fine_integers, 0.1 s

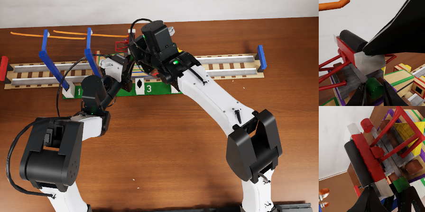R 500 86 210, 62 53 -58, -44 -37 -82, 0. L 487 98 165, 84 -54 -6, -54 -84 1, 19. Camera 29 22 899, 37 -1 -93, -4 -100 0
49955,8568,20977,-20187,9431,-4836,0,48678,9766,16474,19605,-5675,18426,1876

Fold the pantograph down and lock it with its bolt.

49425,8082,17762,-20843,9837,-4470,0,48679,9767,16475,19609,-5661,18430,0
